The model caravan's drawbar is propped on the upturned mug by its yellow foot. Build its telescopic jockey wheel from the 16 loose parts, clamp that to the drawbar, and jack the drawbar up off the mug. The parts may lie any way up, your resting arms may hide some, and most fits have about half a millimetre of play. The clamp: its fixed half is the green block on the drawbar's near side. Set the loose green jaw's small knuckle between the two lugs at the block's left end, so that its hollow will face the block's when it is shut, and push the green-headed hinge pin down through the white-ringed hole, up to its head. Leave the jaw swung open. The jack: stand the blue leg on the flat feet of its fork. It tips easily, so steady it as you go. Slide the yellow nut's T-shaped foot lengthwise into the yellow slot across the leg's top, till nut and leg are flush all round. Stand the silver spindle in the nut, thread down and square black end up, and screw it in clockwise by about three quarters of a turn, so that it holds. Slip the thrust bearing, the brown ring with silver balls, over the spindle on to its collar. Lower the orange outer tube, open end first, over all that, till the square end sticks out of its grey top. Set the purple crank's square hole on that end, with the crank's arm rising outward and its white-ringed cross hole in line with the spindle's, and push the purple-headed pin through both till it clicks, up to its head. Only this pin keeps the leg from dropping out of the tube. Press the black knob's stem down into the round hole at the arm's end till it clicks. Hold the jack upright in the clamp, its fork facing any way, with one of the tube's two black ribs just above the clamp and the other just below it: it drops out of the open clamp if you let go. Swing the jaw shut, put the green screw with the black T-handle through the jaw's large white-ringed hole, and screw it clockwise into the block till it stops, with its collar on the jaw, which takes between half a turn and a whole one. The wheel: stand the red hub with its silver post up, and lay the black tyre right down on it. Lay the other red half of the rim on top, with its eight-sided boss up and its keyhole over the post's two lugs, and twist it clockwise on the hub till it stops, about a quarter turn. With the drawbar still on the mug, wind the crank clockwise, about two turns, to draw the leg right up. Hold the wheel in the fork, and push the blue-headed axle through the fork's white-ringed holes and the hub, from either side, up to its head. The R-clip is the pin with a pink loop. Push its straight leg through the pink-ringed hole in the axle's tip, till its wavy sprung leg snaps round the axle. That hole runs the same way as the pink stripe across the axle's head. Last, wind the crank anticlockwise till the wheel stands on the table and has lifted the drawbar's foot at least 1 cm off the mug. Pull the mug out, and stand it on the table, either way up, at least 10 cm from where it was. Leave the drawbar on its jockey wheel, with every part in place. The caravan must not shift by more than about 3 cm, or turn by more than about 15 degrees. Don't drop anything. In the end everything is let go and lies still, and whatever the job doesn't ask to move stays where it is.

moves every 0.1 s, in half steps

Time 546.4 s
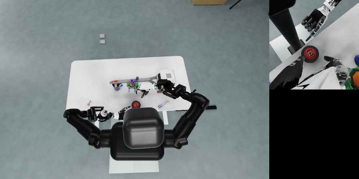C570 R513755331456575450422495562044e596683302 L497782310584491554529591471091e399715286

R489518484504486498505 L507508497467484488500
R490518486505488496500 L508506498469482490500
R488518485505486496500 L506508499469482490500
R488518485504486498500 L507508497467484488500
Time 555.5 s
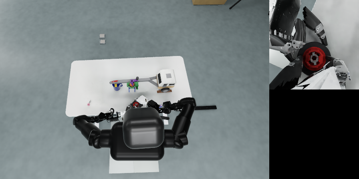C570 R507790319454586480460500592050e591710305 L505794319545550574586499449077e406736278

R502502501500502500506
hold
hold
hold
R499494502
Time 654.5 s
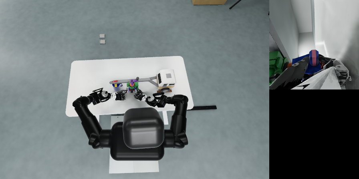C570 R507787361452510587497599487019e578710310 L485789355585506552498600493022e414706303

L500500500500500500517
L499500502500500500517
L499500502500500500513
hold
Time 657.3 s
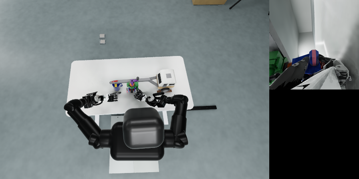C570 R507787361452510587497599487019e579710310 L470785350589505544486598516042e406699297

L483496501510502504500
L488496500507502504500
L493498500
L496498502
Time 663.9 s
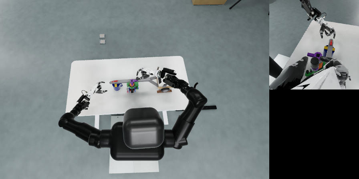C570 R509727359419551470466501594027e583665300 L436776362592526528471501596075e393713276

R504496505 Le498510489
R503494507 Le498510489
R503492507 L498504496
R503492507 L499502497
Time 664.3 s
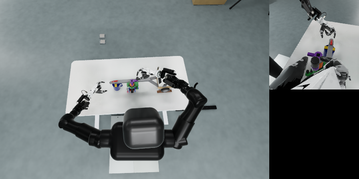C570 R509727359419550470466501594027e584665300 L436776362592526529470500596075e393714275

R501492506
R501492506
R503492507
R503492507
R501492506
R501492506
R503492507
R503492507
R501492506
R503492507e500500500
R503492507e503500499
R503492507e503502499
R503492507e503500499
R506494506
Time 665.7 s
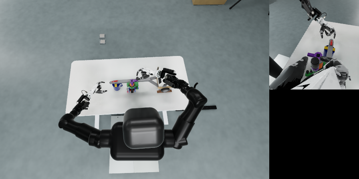C570 R509727359419550470466501594027e584665300 L436776362592526528470501596075e393714275

R506492506
R503494507
R503494507
R503494507
R503494507
R503494507
R503492507
R502494504
R501496503
R502496501
R503496502
R502498504
R501496503
R501496503
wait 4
R502508501
R502518501
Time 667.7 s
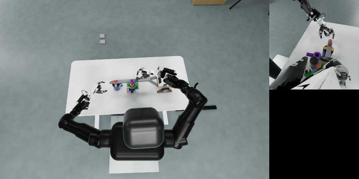C570 R510727359418550471466499594028e584666301 L436776362592526528470501596075e393714275

R500518500
R498516499
R500514500
R500516500
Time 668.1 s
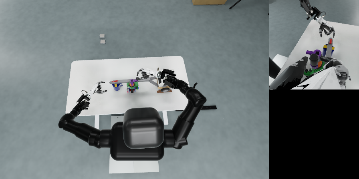C570 R510730359418550471466500594028e584667301 L436776362592526528470501596075e393714275

R500514500
R501514498
R500514500
R498512499
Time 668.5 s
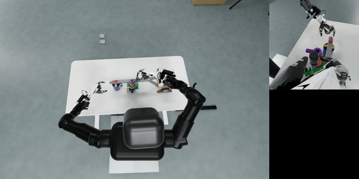C570 R510733359418550471466500594028e584668302 L436776362592526528470501596075e393714275

R498506499498498499470e508510503
R501502498498498499470e509508501
R506502502500502500483
R503502502500502500483
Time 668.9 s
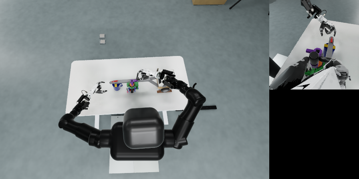C570 R509733359419550470465500594021e584669303 L436776362592526528470501596075e393714275

R502502501500500500483
hold
hold
hold
hold
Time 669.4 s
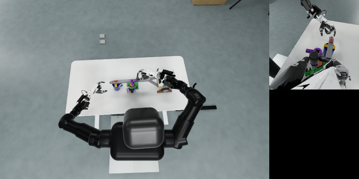C570 R509733359418550470465500594021e584670303 L436776362592526528470501596075e393714275

R498500511
R497500519
R487500532
R477502540
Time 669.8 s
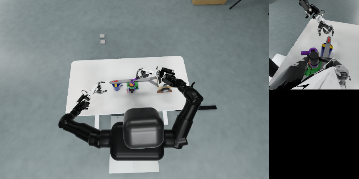C570 R508733364419550470465500594021e581672305 L436776362592526528470501596075e393714275

R465502537
R457504530
R453504518
R450504508
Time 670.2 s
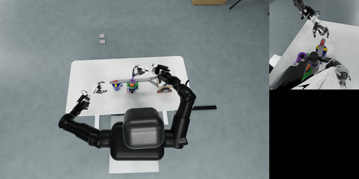C570 R500733369418550470466500594021e575675308 L436776362592526528470501596075e393714275

R449502494
R449502484
R453502473
R459502464
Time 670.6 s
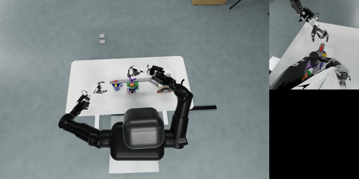C570 R492733367418550471466500594021e571675309 L436776362592526528470501596075e393714275

R470502455
R477500450
R491500447
R503500447
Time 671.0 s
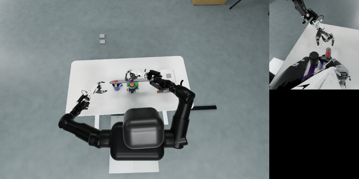C570 R487733357418550470465500594021e572670307 L436776362592526528470501596075e393714275

R517498451
R526498455
R534498465
R542498472
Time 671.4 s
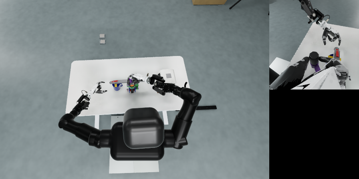C570 R492733349419550470465500594021e578666303 L436776362592526528470501596075e393714275

R547498482
R550498492
R550498503
R551498513
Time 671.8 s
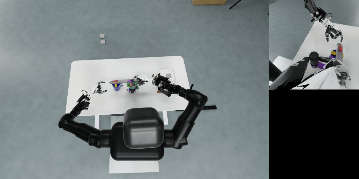C570 R501733347419550469465500594021e584665300 L436776362592526528470501596075e393714275

R548500526
R540500530
R525500523
R518502523
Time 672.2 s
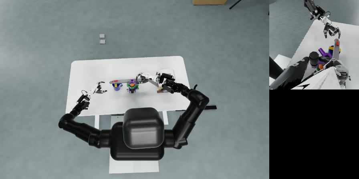C570 R508732352419549470465500594021e586666300 L436776362592526528471501596075e393714275

R513502525
R511502524
R507502519
R506504516
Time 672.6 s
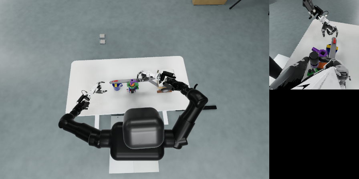C570 R509732356418549470465500594021e586668301 L436776362592526528471501596075e393714275

R503502514
R503502514
R503502514
R500502514
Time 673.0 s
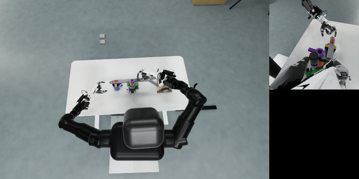C570 R510732358419549470465500594021e585669302 L436776362592526528470501596075e393714275

R501502510
R502502504
hold
hold
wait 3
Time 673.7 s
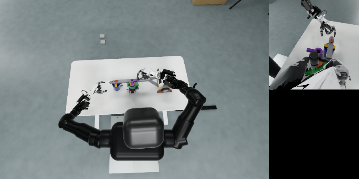C570 R510732359419549470465500594021e584669302 L436776362592526528470501596075e393714275

R498502511
R496500521
R487500532
R479500541
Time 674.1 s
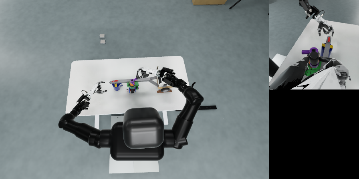C570 R509732363419550470465500594021e582670304 L436776362592526528470501596075e393714275

R467500536
R460500529
R453498518
R450500508
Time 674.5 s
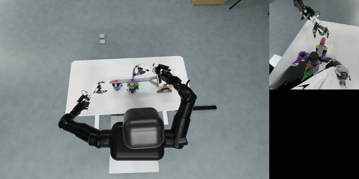C570 R501732370418550471466500594021e575674308 L436776362592526528470501596075e393714275

R448498495
R448498486
R452498472
R455498459
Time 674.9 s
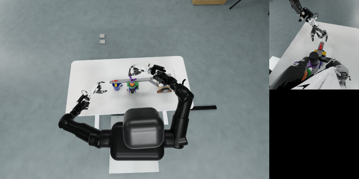C570 R493731368418550472467499594021e571673308 L436776362592526528470501596075e393714275

R465496451
R473498445
R489498443
R501498443
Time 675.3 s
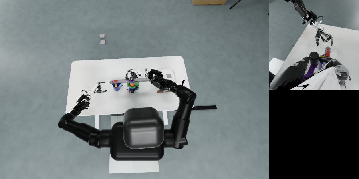C570 R488731358418550471466499594021e573668306 L436776362592526528470501596075e393714275

R513498449
R521498456
R518498471
R519500481
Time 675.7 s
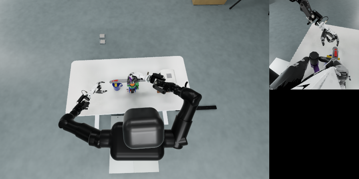C570 R492730351418550470466500594021e577665303 L436776362592526528471501596075e393714275

R520500484
R521500485
R518500487
R513500491
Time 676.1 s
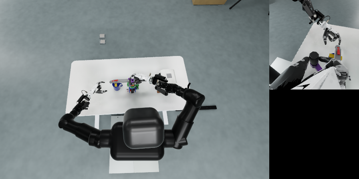C570 R495730348418550470466500594021e580664301 L436776362592526528471501596075e393714275

R512500493
R513500494
R513500494
R513500494
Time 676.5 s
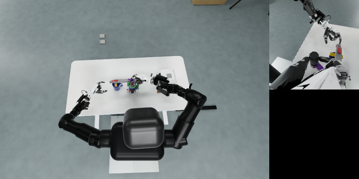C570 R497730347418550470466500594021e582664300 L436776362592526528471501596075e393714275

R509500496
R504500498
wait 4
R500500500
R500500500500500500514 L516510505
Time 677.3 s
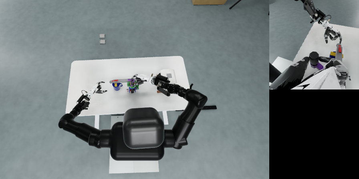C570 R498730347419550470466500594021e582663300 L436777362592526529470501595076e393715275

R500500500500500500505 L531518510
R500500500500500500518 L543522511499502497500
R500500500500500500514 L543522511
R497486501500500500509 L540522511500504500505
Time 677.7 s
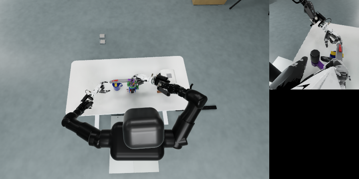C570 R499731347419550470466501594029e582663300 L443781364593525528471501596076e396719278

R497472501 L540518511500504500505
R497464501 L535512513e514526504
R499462502 L532510509e512524500
R508466505501500506500 L526512504
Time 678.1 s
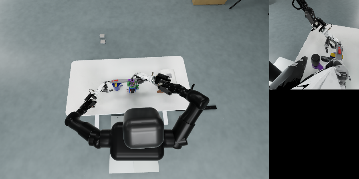C570 R499726347419550470466501594030e583661298 L449782367593525527472501596077e398723280

R518470509502500508500 L528512504
R544484516500500514500 L523506505
R564494519500500519500 L520504506
R547500516500502512500 L512502503
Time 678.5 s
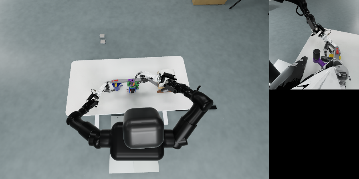C570 R507723349415543469464497593030e590664296 L453784367593525527472501596077e400725281

R546500513500502512500 L509502501
R556498509500500514500 L506502502
R564504515500504514500 L508502503
R538500510501502510500e536530492 L506500502
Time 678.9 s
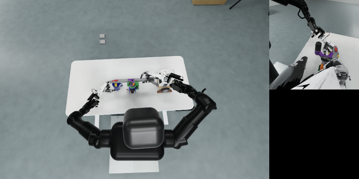C570 R517723350412536469464494593030e596668295 L454785368593525527472501596077e400725281

R531500508499502509500e534530491 L506500502
R538502508499504509500 L506502502
R536504506500504507500 L506502502
R526498504500502507500 L504500500
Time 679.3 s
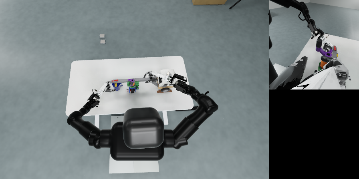C570 R523723351410531469466492594030e601672293 L455785368593525527472501596077e400725281

R521498504e525524490
R517498504500502504500e525528490 L503500502
R523506505500504504500
R518504505
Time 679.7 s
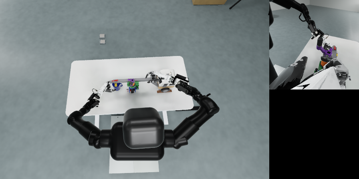C570 R526724351409529470466492594030e604676292 L455785368593525527472501596077e401725282

R514498504500502504500 L503502499
R512498503e517520492
R508498503e517524492
R511506505
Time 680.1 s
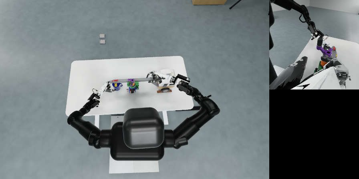C570 R528723351409528470466491594030e606679291 L455785368593525527472501596077e401725282

R505502503
R501496503
R501496503
R501496503
R501496503
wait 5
L502500501500500500460
